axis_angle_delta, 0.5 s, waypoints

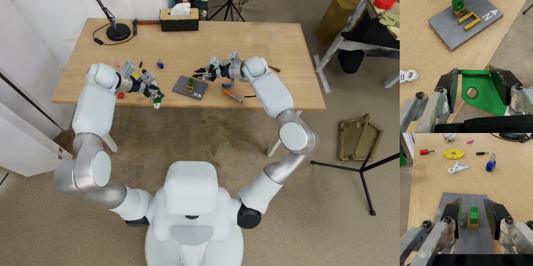R 619 -4 100, 31 85 -43, 94 -33 4, 29. L 508 158 94, 39 -54 -75, -83 -56 -3, 40. Camera -131 -18 877, 48 -1 -88, 0 -100 1

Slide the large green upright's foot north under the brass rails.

right position: 0.6 0.3 7.2; rotation: 0.55 -0.71 0.44 8.6; gripper: 3.0
left position: 1.1 -0.6 1.1; rotation: 0.81 -0.31 -0.50 11.8; gripper: 2.8
